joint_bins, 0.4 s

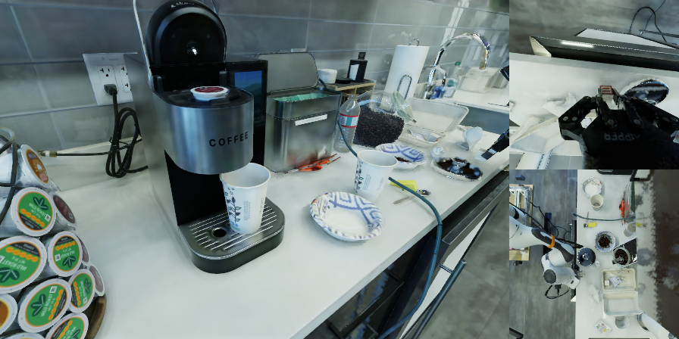R joints -45 21 5 -118 26 151 -70, 517 -401 45, 36 3 -93, -12 99 -2, 30. Camera 338 618 373, 72 -48 -49, -55 -84 2

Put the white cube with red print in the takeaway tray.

136 144 127 169 115 111 155 1
